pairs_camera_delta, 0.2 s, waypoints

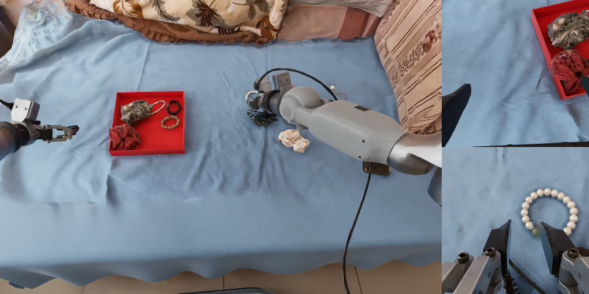R 110 -164 963, -28 -18 94, 92 -34 21, 30. L -432 -57 732, 5 -21 98, 99 13 -2, 100. Camera 820, 4 -46 -89

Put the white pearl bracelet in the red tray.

R: position x=-3 y=-4 z=+11 rotation rx=+0.1 ry=-0.1 rz=+0.2 grip=+1 | L: position x=+0 y=+0 z=+0 grip=+1
